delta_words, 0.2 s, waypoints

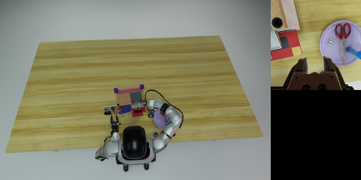R 108 1094 406, 9 98 15, 100 -8 -5, 28. L -182 1171 382, -14 -8 99, -99 0 -14, 26. Camera 1299, -1 89 46, 100 1 0

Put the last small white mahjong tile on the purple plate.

R left 73 up 39 away 25 tipaway 4 ccw 18 tipleft 4 open 1 L right 0 tipaway 0 open 1
